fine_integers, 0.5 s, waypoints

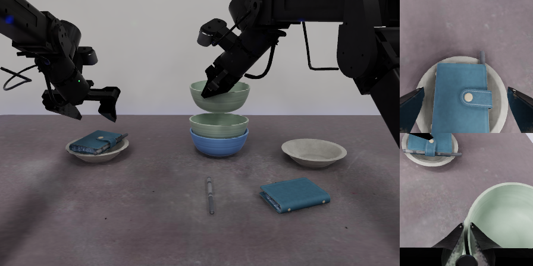R 533 -6 157, 40 57 -72, 90 -39 19, 6. L 561 239 96, 59 -24 -77, -32 -95 5, 87. Camera -319 -10 353, 95 2 -32, 2 -100 0
53296,-639,15695,-22028,-15650,-10331,591,56077,23869,9588,27891,-4318,9785,8695

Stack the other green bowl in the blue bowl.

53537,-548,13566,-22015,-15658,-10392,0,53158,20948,9147,28114,-3765,9640,3033
